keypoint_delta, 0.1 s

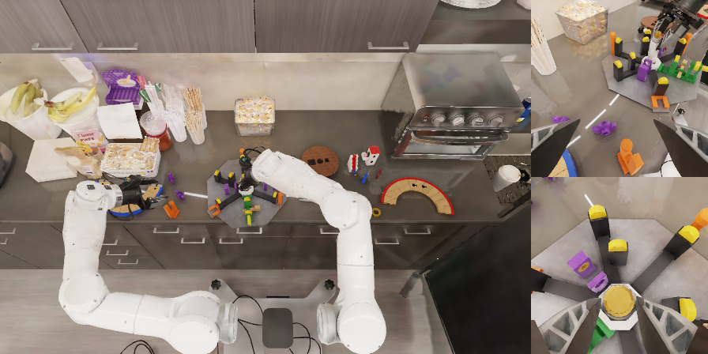R -90 1140 671, -40 87 30, 61 0 79, 30. L -393 1059 583, 62 62 48, 61 1 -79, 77. Camera 1234, 0 86 51, 100 1 0

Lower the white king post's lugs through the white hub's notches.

R502506500518501523482501475 L500500500503500496497500504
